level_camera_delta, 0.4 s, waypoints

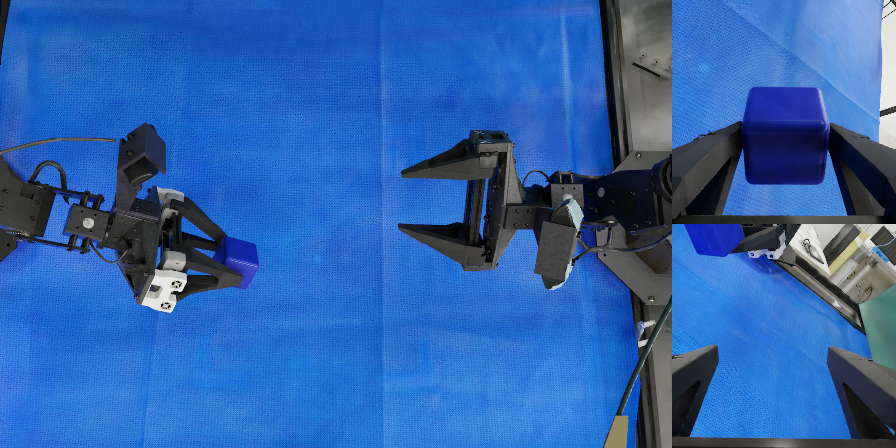R 112 644 157, -100 4 0, -3 -62 79, 56. L -85 678 93, 88 44 -16, 18 -64 -75, 40. Camera 801, 5 98 20, 100 -5 0

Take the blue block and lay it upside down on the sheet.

R472512500511500503500 L555485540496488469460
